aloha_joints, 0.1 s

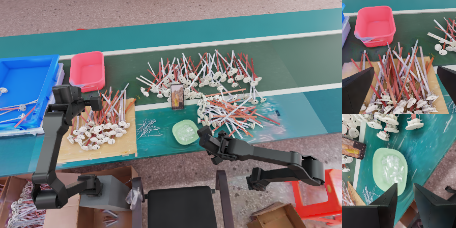R joints 66 72 50 -39 25 119, 187 -156 121, 56 22 -79, -67 -43 -60, 21. L joints 0 70 75 -44 0 -1, 355 402 283, 78 1 -63, 2 -100 0, 86. Camera -140 21 976, 50 -1 -87, -4 -100 -1
[0.007, 1.218, 1.301, -0.760, -0.003, -0.011, 1.00, 1.155, 1.265, 0.868, -0.674, 0.440, 2.078, 0.24]

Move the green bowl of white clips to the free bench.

[0.007, 1.218, 1.301, -0.760, -0.003, -0.011, 1.00, 1.175, 1.364, 0.804, -0.491, 0.435, 2.212, 0.25]
